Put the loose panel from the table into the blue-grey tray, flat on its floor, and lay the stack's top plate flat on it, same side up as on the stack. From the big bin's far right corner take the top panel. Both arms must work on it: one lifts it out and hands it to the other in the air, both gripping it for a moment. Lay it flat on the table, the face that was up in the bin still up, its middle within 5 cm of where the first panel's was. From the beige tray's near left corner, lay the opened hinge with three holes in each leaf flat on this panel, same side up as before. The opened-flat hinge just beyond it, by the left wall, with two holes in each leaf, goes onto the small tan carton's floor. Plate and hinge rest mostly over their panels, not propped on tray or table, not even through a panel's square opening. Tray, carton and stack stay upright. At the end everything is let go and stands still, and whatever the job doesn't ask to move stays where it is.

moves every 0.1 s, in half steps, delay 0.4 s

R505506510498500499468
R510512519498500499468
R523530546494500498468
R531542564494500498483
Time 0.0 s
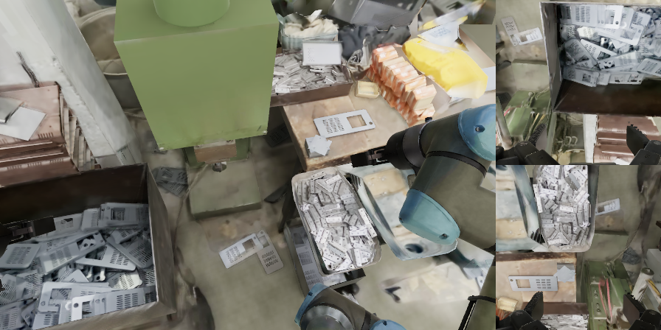C558 R577655350487588545403499475087 L399650304487587547404500473088

R543564592488500497500
R549570605488500497500
R555576616486500497500
R555574616488500497500
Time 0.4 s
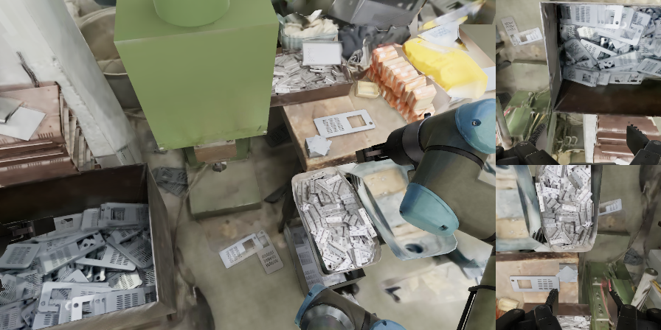C558 R579658355488589544403500475056 L399650304487587547404500473088

R555576616486500497500
R555576616486500497500
R555576616487500495500
R555576616489500496500
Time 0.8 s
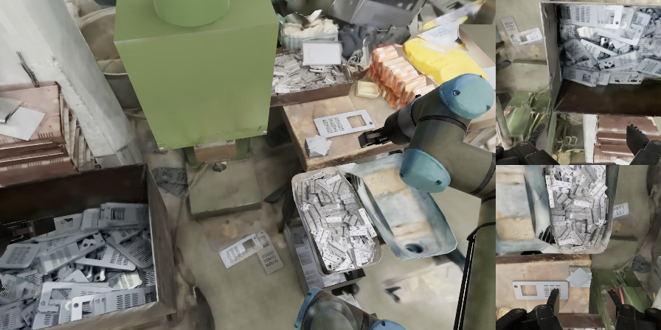C558 R588671373490592537403499475055 L399650304487587547404500473088

R555578616488500497500
R555576616486502497500
R555576616486502497500
R554576615487500495500
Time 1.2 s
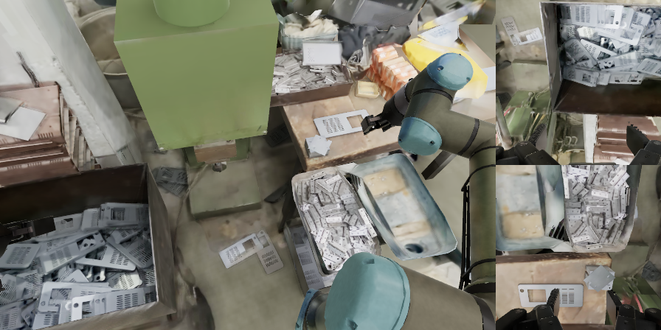C558 R598684394492595529403499475055 L399650304487587547404500473088

R555578616486500497500
R555578616486500497500
R555578616486500497500
R554578615488500497500
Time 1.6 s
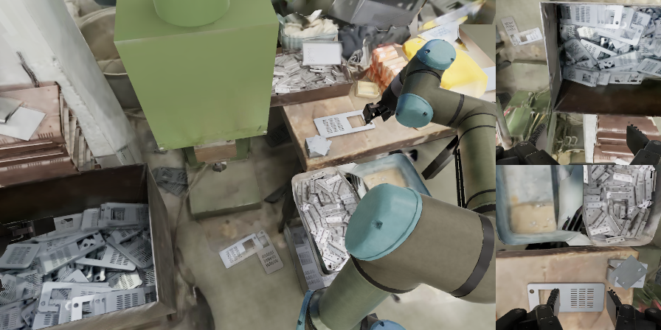C558 R608698415494597522403499476055 L399650304487587547404500473088

R552584613486500497500
R551588610486500497500
R544596597487500495500
R537600586489500496500
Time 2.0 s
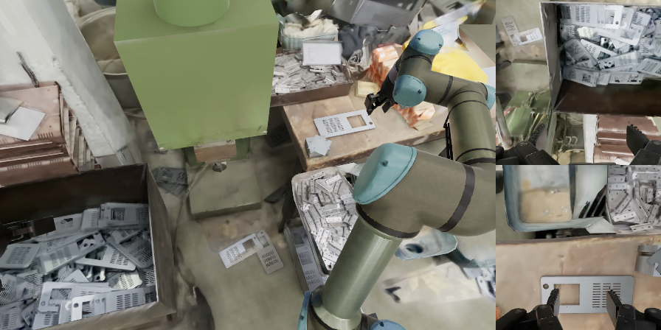C558 R619711436496599513403500476055 L399650304487587547404500473088

R526590564491500496500
R520578553492500499500
R510552530494500500500
R505538519
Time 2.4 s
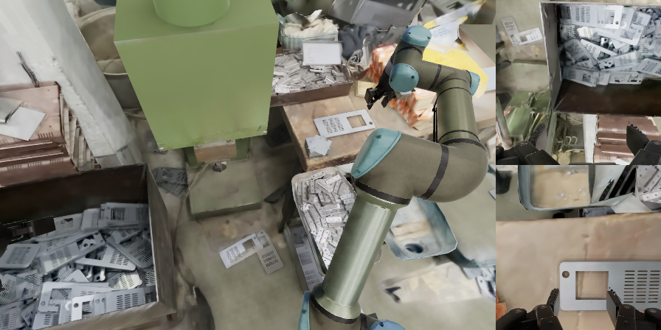C558 R627727456499600506403500476055 L399650304487587547404500473088

R502518507
R500510504
hold
hold
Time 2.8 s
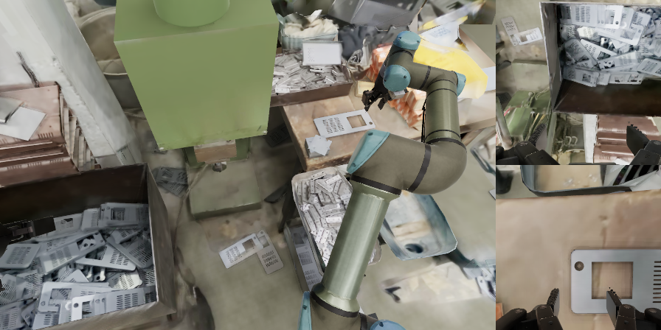C558 R631740464499600501403500476055 L399650304487587547404500473088

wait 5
R501510498
R499520497
R498540493
R498550493
R499554491
R500546496
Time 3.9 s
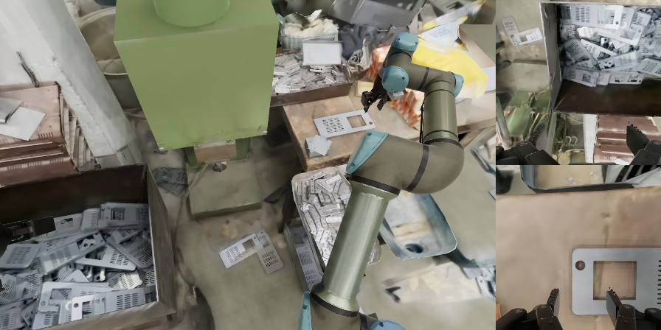C558 R631742465500600501403500476055 L399650304487587547404500473088

R500538496
R501534498
R501524498
R503518499
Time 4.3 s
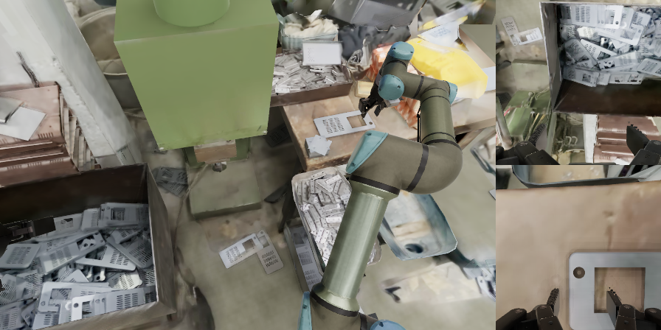C558 R631750464500600501403500476055 L399650304487587547404500473088

R501508498
R501504498
hold
hold
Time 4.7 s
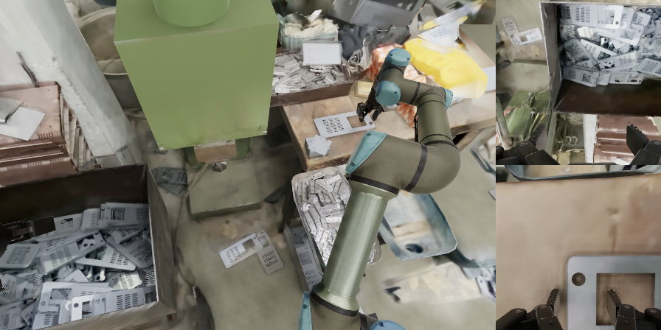C558 R631756464500600501403500476055 L399650304487587547404500473088

R502498501498500499460
R502498501498500499460
R502498501500500500460
R498502499500500500460
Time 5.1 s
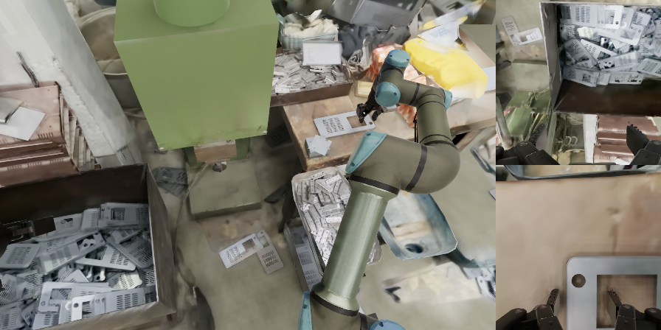C558 R631756463500600501403500476055 L399650304487587547404500473088

R498500499500500500467
R498500499500500500467
R498500499500500500467
hold
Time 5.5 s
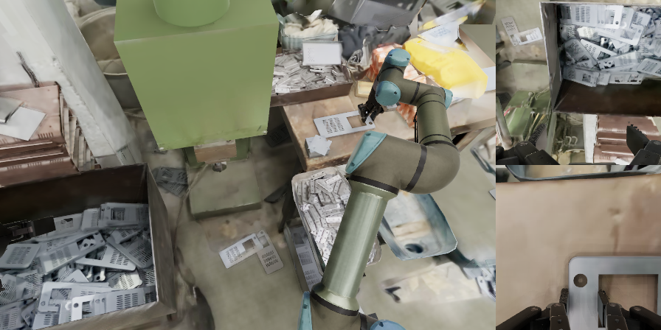C558 R631756463500600500403500476034 L399650304487587547404500473088

hold
hold
R498486499
R498472499
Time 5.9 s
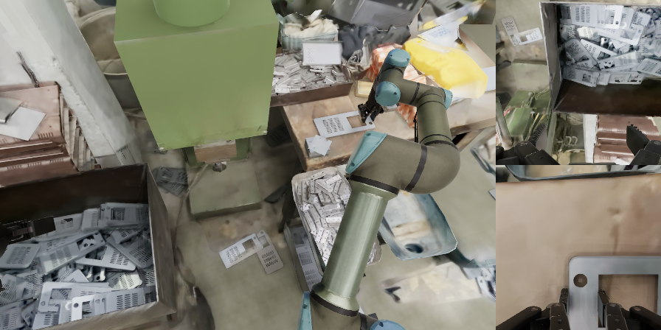C558 R631756463500600500403500476034 L399650304487587547404500473088

R499432502
R500396504
R506372491500492500490
R509370476500482500490
R524394439500458500490
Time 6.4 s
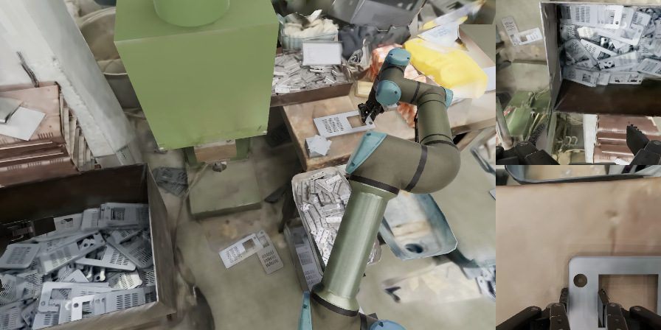C558 R631754463500600500403500476034 L399650304487587547404500473088

R534420412503440499490
R543462379502420501490
R547478370503410499490
R551496359500406500490
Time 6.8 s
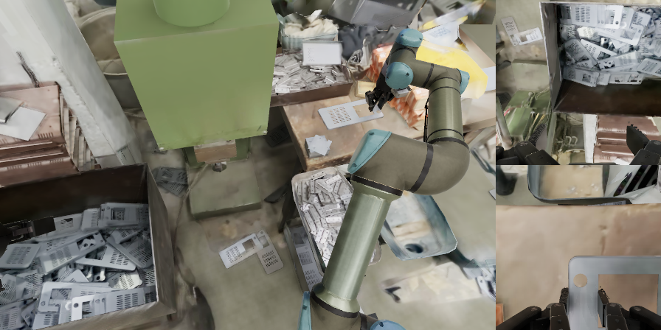C558 R632734460500600499405499469034 L399650304487587547404500473088

R550500361501406498490
R552516361500406500490
R550532361500406500490
R548564373500414500490
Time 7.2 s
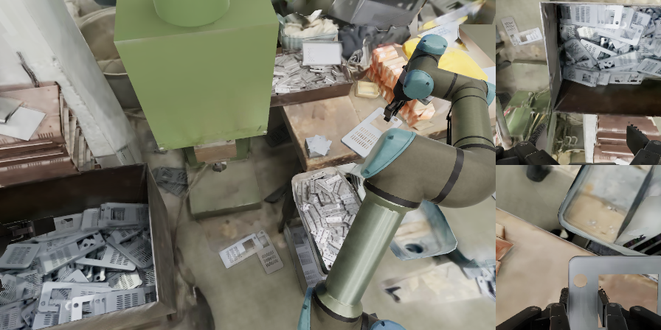C558 R639727439500600500432500427034 L399650304487587547404500473088

R543586386500422500490
R532620414500440500490
R524634434500456500490
R514648465502476501490
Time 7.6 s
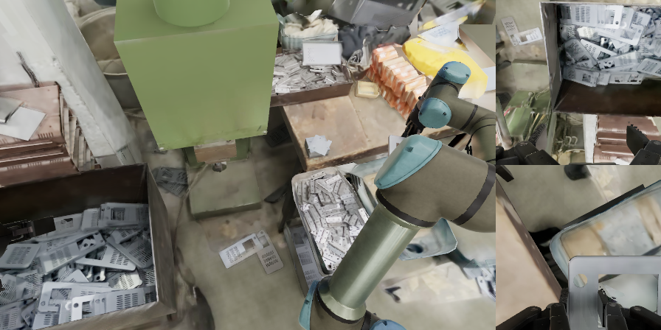C558 R648732414500600499484499401034 L399650304487587547404500473088

R508652480500486500490
R504640495
R501626496
R500598500
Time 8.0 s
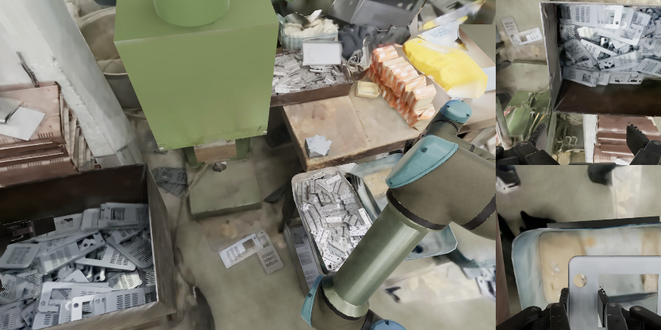C558 R653753398500600500520500402034 L399650304487587547404500473088

R501580498
R502556501
R502546501
R502534501
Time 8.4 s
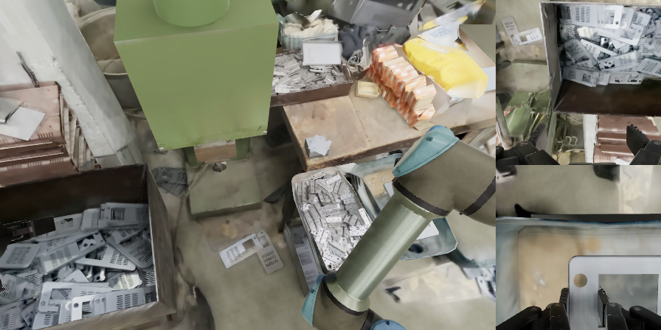C558 R654778397500600500524500403034 L399650304487587547404500473088

R502528501
R502514501
R502506501
hold
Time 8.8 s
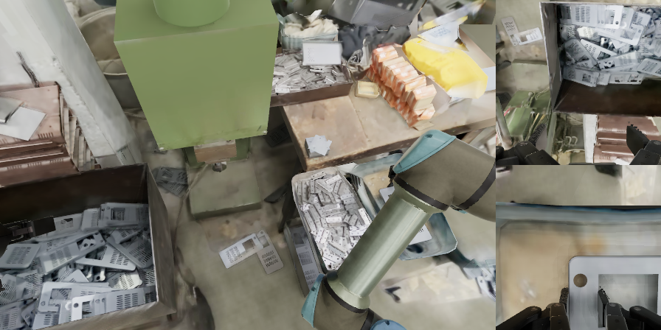C558 R654788397500600500524500403034 L399650304487587547404500473088

hold
hold
hold
hold
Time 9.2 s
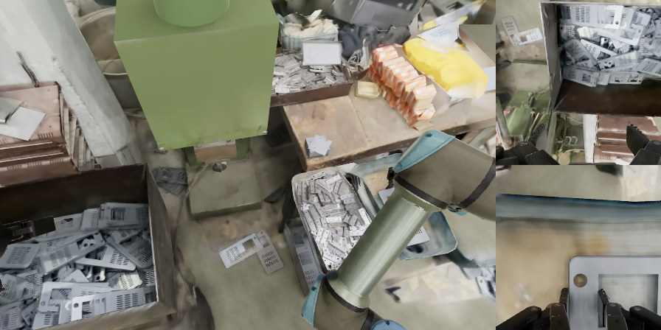C558 R654791396500600500524500403034 L399650304487587547404500473088

R502498501500500500517 L497510507498500499467
R502498501500500500517 L497522514497500501467
R502498501500500500517 L489552532493500502470
R501498503500500500512 L486574546490502503486
R500486500 L478604567485502500500
R500474500 L477618575484502502500
R500436500502504501537 L475628580482500502500
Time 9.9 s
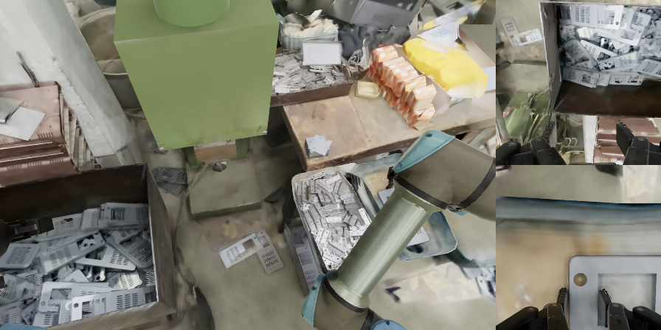C558 R654791397500600500524500403044 L398653306487588546404499473062

R500408500500508500537 L475628580483502504500
R499370502500516500537 L472630582482502502500
R497356501500520500525 L475630580482502502500
R491344505503524499513 L475630580482500502500
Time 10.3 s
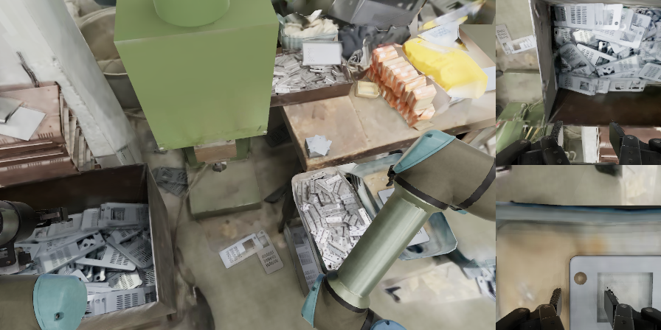C558 R654788397500600499524500403051 L395671318486591539403496475055

R483344506503524499500 L474626582483502504500
R463350511501528498500 L472626582483502504500
R447354516500530500500 L472626582482502502500
R418374524500532500500 L472628577482500502500
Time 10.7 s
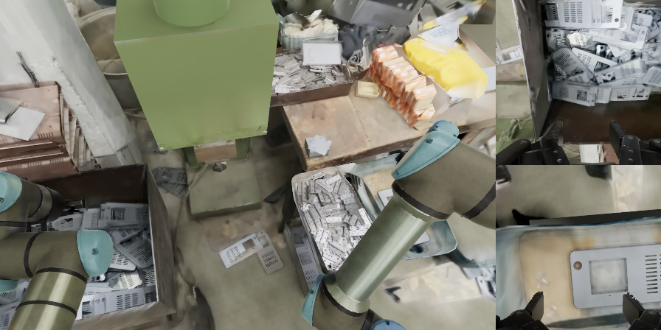C558 R654766397500600499514499401087 L390695332485595528403492476055

R400388530500532500500 L471630574482502502500
R374420537500530500500 L468632571483502504500
R364440539500530500500 L469632569484502502500
R354470539500528500500 L466634566484502502500
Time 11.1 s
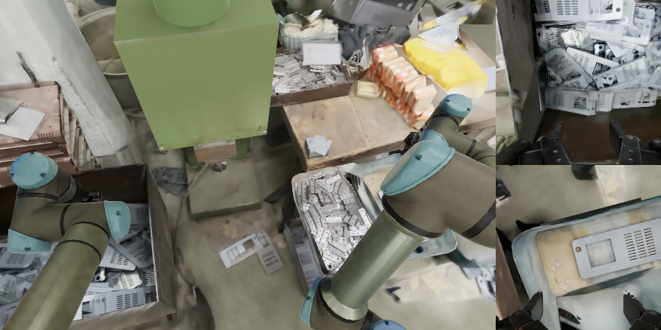C558 R647740399500600500496500400088 L385717347484597518403488478055

R353484541503526499500 L465636562482502502500
R351500540503524499500 L460638557481502503500
R350508542500522500500 L461638556481500503500
R355514540499522502500 L460636549484500502500
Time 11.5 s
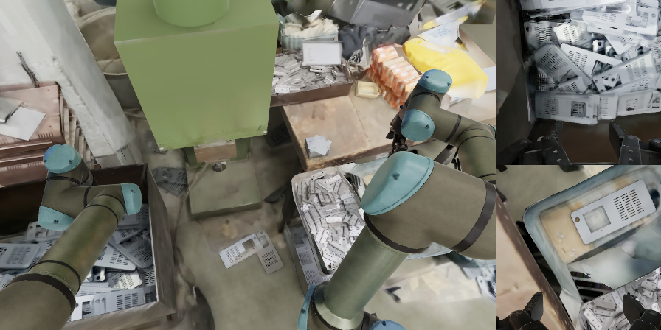C558 R625726405500600499477499403088 L380741360482598508403484481055

R361514538500520500500 L461630545484502502500
R385512530500518500500 L465610534487502501500
R404510527500514500500 L472590528489502502500
R438508516500510500500 L482560514491500501500
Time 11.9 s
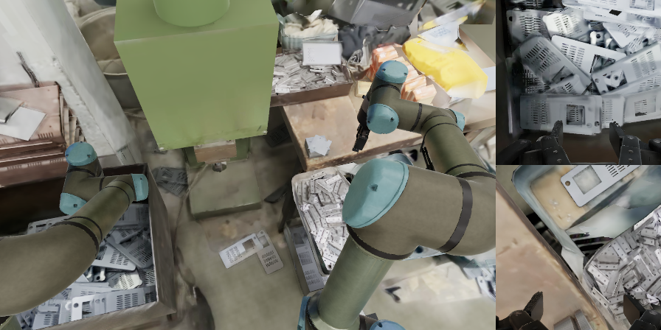C558 R598725412500600500463500407088 L373766370480598497403480483055

R454506512 L487540510
R481502505 L494518504
R492500503 L495508502
L497502501
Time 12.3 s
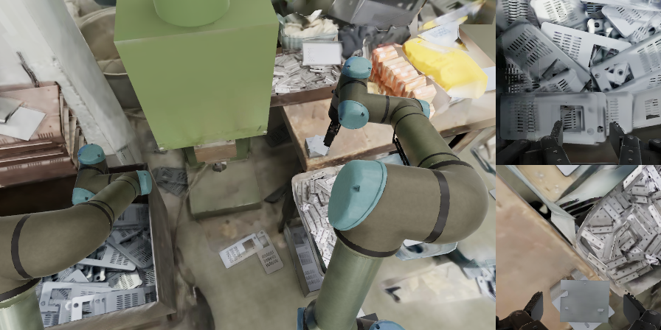C558 R578727418500600500453500412088 L367785376479597489403478486055

hold
hold
hold
hold
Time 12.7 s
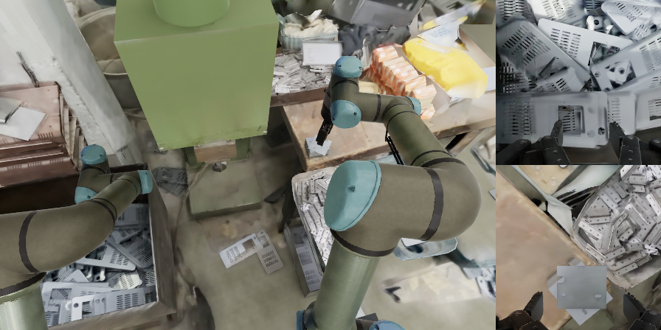C558 R574728419500600500452500412088 L366789377479597488403478486055

L495512502
L490524503
R505510498 L477554508
R511518494 L470574512
R522538487 L464584514
R528550483 L466580510
R523556485 L474570505
R513552490 L480562501
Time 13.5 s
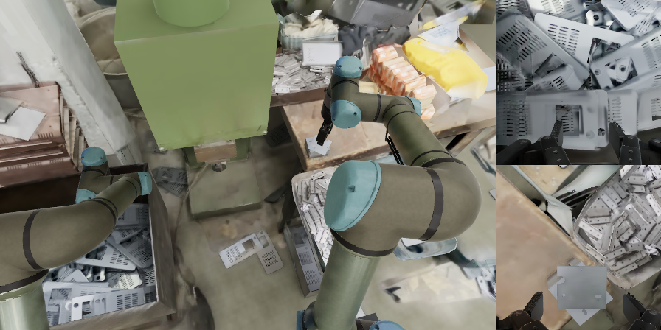C558 R575728419500600500452500412088 L364795378479597488403478486055

R504544495 L488548497
R501540496 L489540496
R501528498 L493528495
R501520498 L494518498
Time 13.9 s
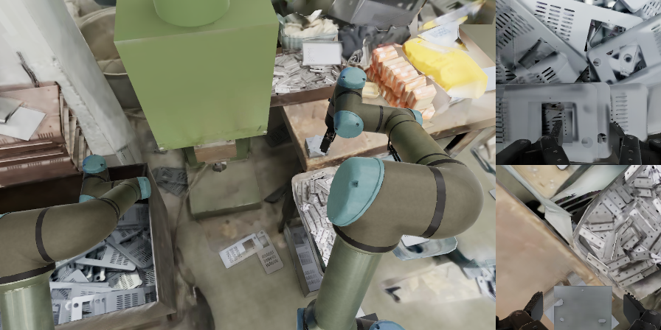C558 R579736417500600501452501412088 L358809380479597488403478486055

R501508498 L498508499
R499506497
R499502497
hold
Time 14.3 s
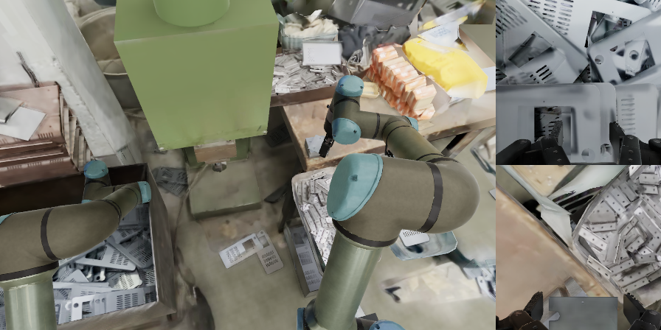C558 R579743416500600500452501412088 L356815379479597488403478486055

R500500500500500500460 L500500500499500502460
R498500499500500500460 L500500500499500502460
R498500499500500500460 L502500501500500500460
R500500500499500502460 L503500499500500500464
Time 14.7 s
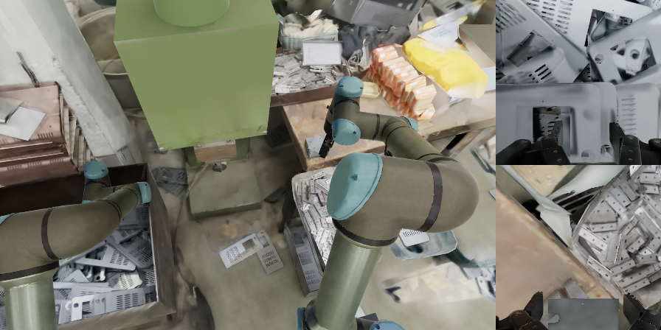C558 R579743416500600500452500412088 L356816379479597488403478486055

R500500500499500502460 L502500501500500500466
R500500500500500500460 L500500500500500500466
L500498500500500500466
hold
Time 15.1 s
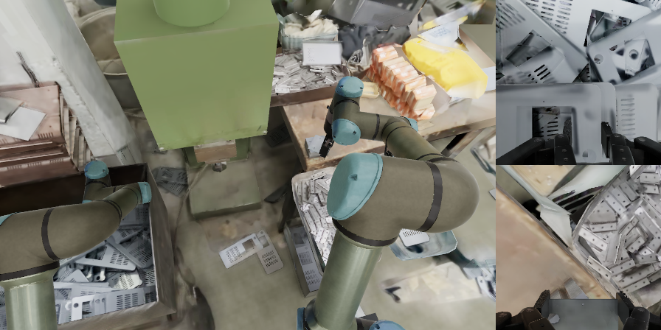C558 R579743416500600500452500412074 L356816379479597488404477486034

R498488499 L499486497
R498474499 L496472494
R509450495500498500490 L491436484
R519434490500496500490 L485410477
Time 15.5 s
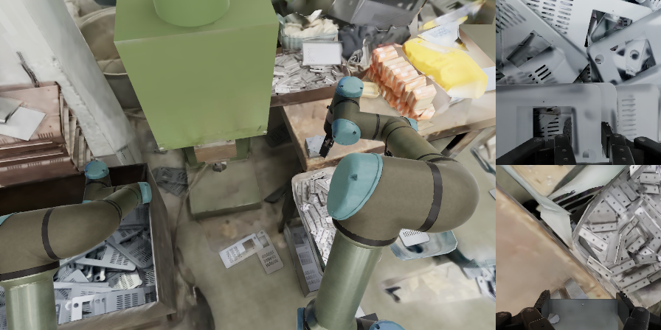C558 R579743416500600501452501412074 L356816379479597487404477486034

R550450472500488500490 L483376467
R574472458500482500490 L480360462
R606498436500474500490 L485348451500498494490
R620502429502472501490 L489350446502496490490
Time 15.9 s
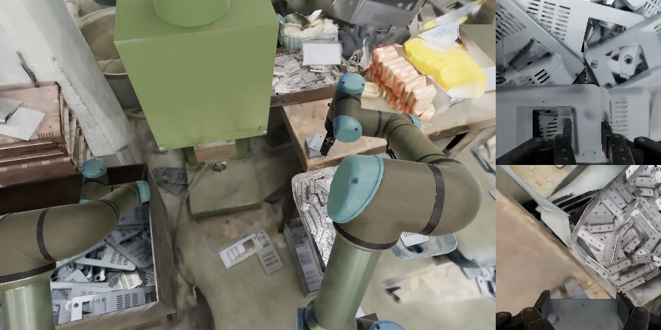C558 R580738415500600500452500412074 L356810377479597487404477487034

R632508421502470501490 L499354437502494484490
R634506421502468501490 L505356431503494482490
R635508420501468498490 L515362422503494475490
R633508419501468498490 L524368417504492474490
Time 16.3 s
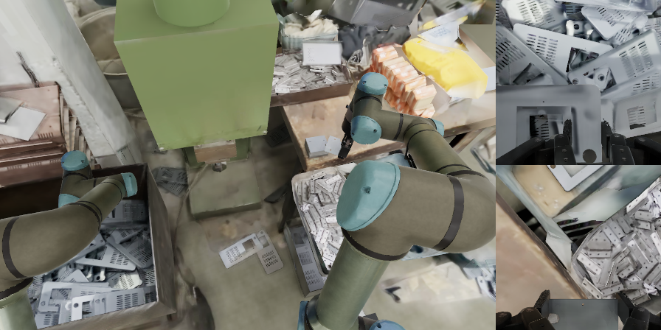C558 R594734407500600499463499407074 L353785370481597487403479486034

R633508419501468498490 L539378410504492474490
R634508421500468500490 L552386406505492476490
R632514421500468500490 L570402403504494478490
R632522421500470500490 L582414401504494480490
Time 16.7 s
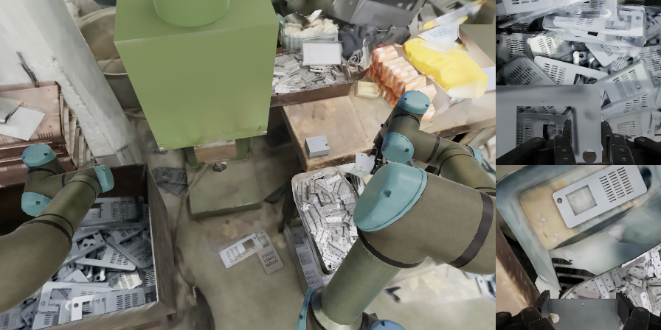C558 R618736392500600500483500402074 L355760357494599488402492482034

R624542424500470500490 L601436402501496486490
R621560427500472500490 L611452404502496490490
R599594438500476500490 L624476409
R586614446500480500490 L627486412
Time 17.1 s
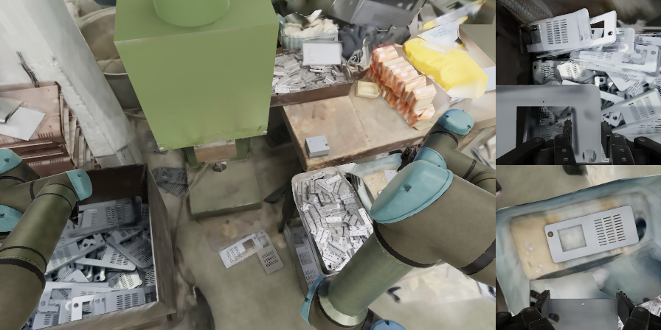C558 R642738378500600500503500400074 L365741340510599490403507477034

R557636464500486500490 L628498419
R542642476500490500490 L622498423
R518632488 L602502437
R509618493 L585500447
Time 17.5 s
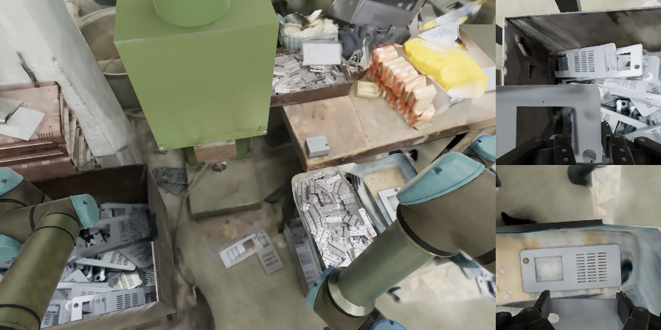C558 R663751365500600500519500402074 L385733322516598491404513475034

R501590498 L555500468
R501574498 L538500479
R500552500 L516500491
R500546500 L508500497
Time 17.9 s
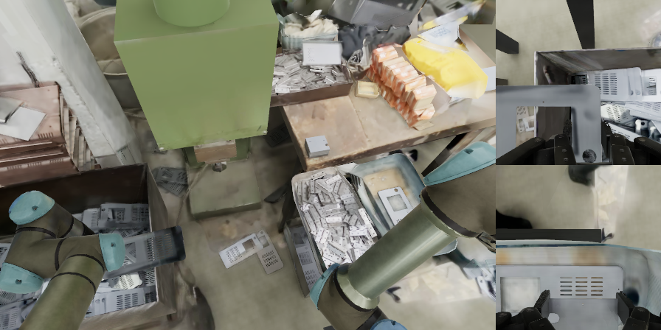C558 R669775361500600500525500403074 L406733309516598491404513476034

R500534500
R502526501
R502514501
R502506501
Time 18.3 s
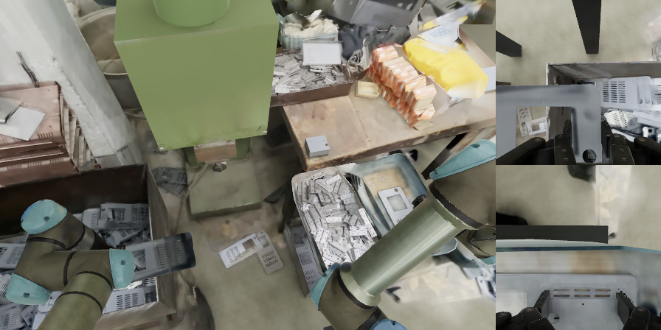C558 R669788361500600500525500403074 L412734305516598491404513476034

hold
hold
hold
R502500501500500500514 L512500503
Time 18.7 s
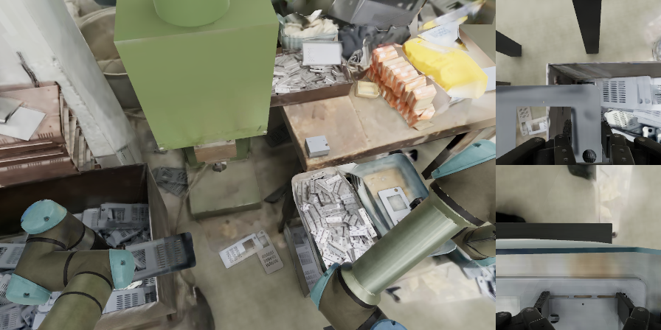C558 R669792361500600500525500403074 L412733305516598491404513476034

R500498500500500500514 L524500505
R500498500500500500514 L555500513
R500498500500500500510 L579502518
R500486500 L615504526
R500474500 L630504529
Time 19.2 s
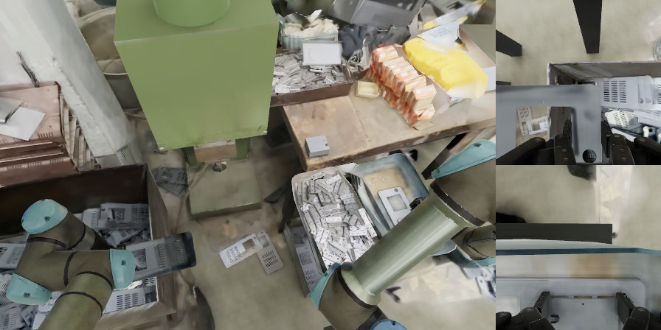C558 R670792361500600500525500403076 L413733305516598492404513475034

R500438500 L644504533
R500414500 L642506532
R500378500499500502460 L644506533
R500362500498500506460 L643504535
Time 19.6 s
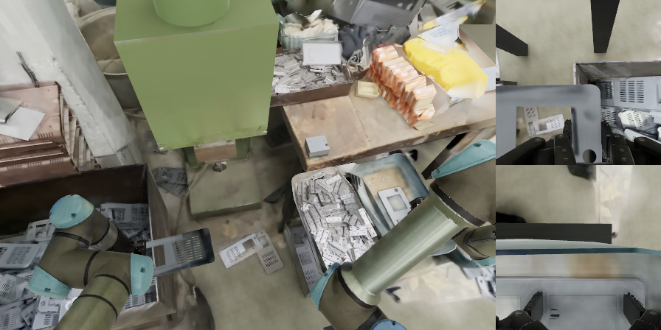C558 R670791361500600500525500403088 L429734309516598492404513476034

R497348501499500508460 L645504535
R496348500499500508472 L645504535
R479350498499500508487 L646506533
R468350498498500510500 L644506533
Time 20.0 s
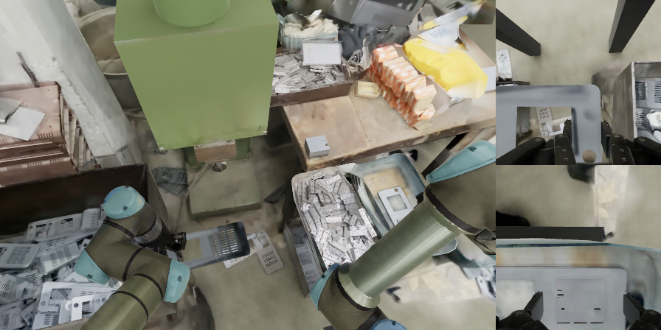C558 R669775361499600499525500403080 L455735315516598492404513476034

R441362496498500510500 L643506535
R425370494498500510500 L643506535
R397392490496500509500 L637504534
R384406489497500512500 L632506530
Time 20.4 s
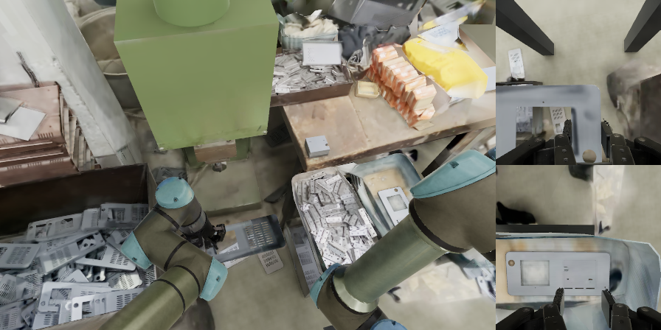C558 R667747360493600498525500403045 L481735321516598492404513476034

R366438486497500512500 L608504525
R356456484497500512500 L591506521
R349480484496500509500 L554504515
R349488484497500507500 L539504511
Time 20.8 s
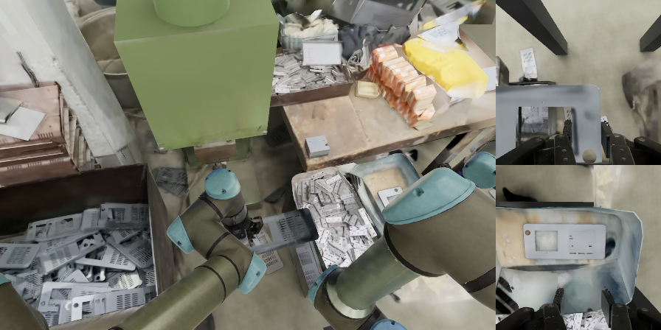C558 R653725359486599496525500403044 L507736327516598492404513476034

R348500481499500508500 L514502503
R348502481499500508500 L508502501
R348504483498500510500
R348504483496500509500
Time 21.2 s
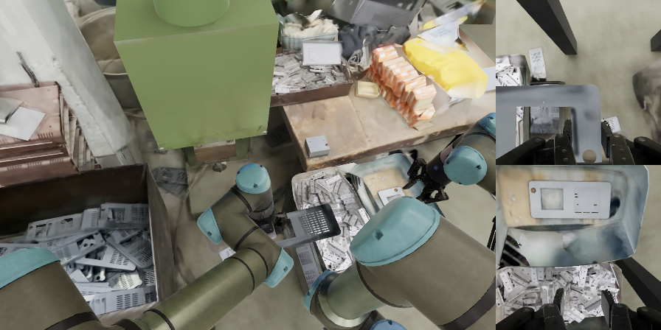C558 R627718356480598495525500403044 L522736331516598492404513476034

R348504483496500509500
R348504481497500507500
R350504482499500508500
R348504481499500508500
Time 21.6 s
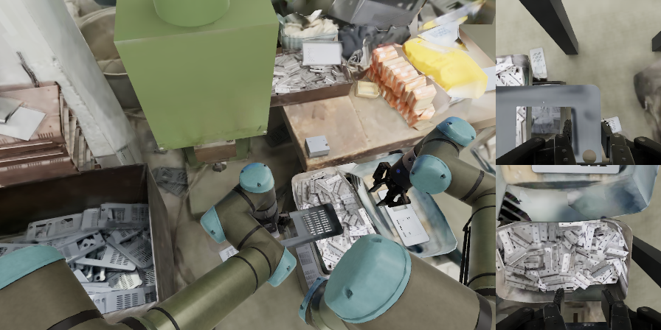C558 R600718353474596494525500403044 L523736331516598492404513476034

R354504484499500508500
R360504484497500507500
R385504487498500506500
R406504489498500506500
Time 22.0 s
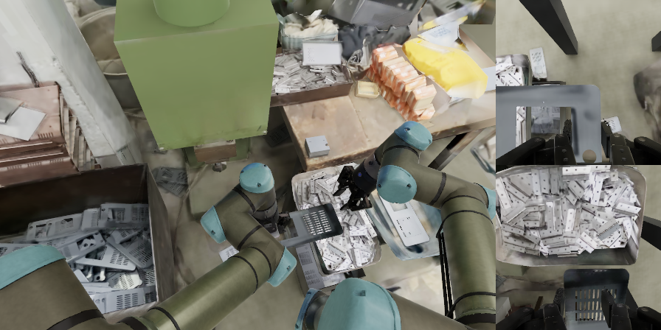C558 R572719350469595492525500403044 L523737331516598492404513476034

R438504493
R457502494
R482502497
R493502497
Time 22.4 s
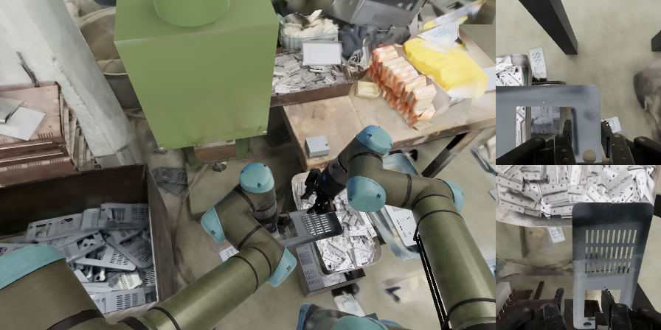C558 R549719348465593491525500403044 L523737331516598492404513475034

hold
hold
hold
hold
